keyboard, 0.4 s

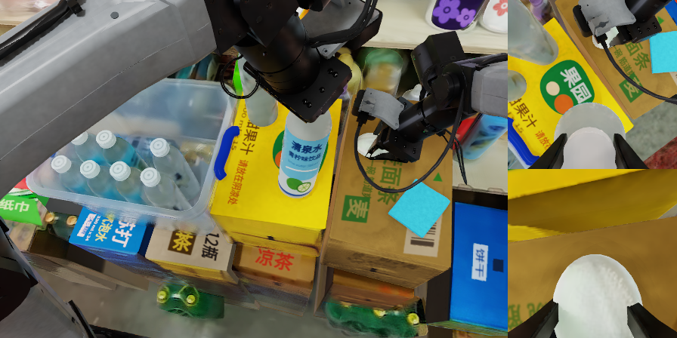R 169 601 345, -46 88 12, 37 6 93, 37. L 39 362 282, 31 91 27, 66 0 -75, 30. Camera 590, -9 89 46, 100 10 0

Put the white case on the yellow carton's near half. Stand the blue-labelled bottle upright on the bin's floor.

R> a1 r23 s4 i1 x37 L> a48 r20 s2 i1 l1 x30
